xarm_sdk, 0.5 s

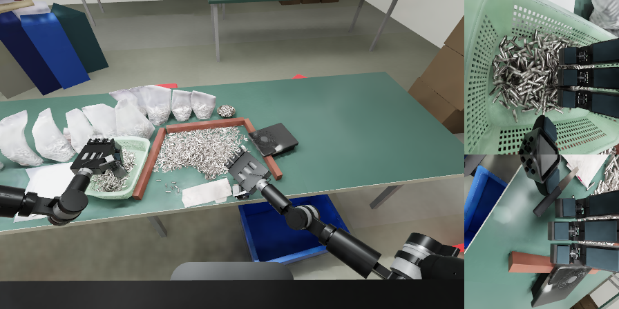R 524 -54 42, 17 -36 -92, -98 -1 -18, 10, tips -111 -72 125, -93 -90 114, -64 -102 117, -43 -122 111. L 570 451 65, -8 -10 -99, 76 64 -12, 30, tips -111 68 129, -99 101 127, -76 120 123, -53 139 119. Base. Camera 43 0 808, 63 0 -77, 0 -100 0
right.set_servo_cartesian([523.9, -54.4, 42.0, -168.8, -20.6, -93.3])
right.set_gripper_position(72)
right.move_thumb(-110.5, -71.7, 125.2)
right.move_index(-92.6, -89.6, 114.2)
right.move_middle(-64.0, -101.6, 116.6)
right.move_ring(-42.9, -121.5, 111.5)
left.set_servo_cartesian([569.8, 450.8, 65.3, -173.0, 1.2, 130.1])
left.set_gripper_position(221)
left.move_thumb(-110.6, 67.7, 129.5)
left.move_index(-99.5, 101.1, 126.5)
left.move_middle(-76.4, 119.9, 123.1)
left.move_ring(-53.5, 138.7, 118.8)
base.move(0.0, 0.0, 0.0)

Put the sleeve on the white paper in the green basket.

right.set_servo_cartesian([523.9, -54.4, 42.0, -168.7, -20.6, -93.4])
right.set_gripper_position(65)
right.move_thumb(-111.1, -71.6, 125.2)
right.move_index(-92.9, -90.0, 114.4)
right.move_middle(-64.3, -102.1, 116.8)
right.move_ring(-43.2, -122.0, 111.7)
left.set_servo_cartesian([557.1, 442.3, 70.0, -173.1, 2.1, 130.2])
left.set_gripper_position(409)
left.move_thumb(-110.8, 63.0, 133.0)
left.move_index(-115.0, 121.0, 135.2)
left.move_middle(-91.1, 140.2, 132.2)
left.move_ring(-67.3, 159.1, 126.2)
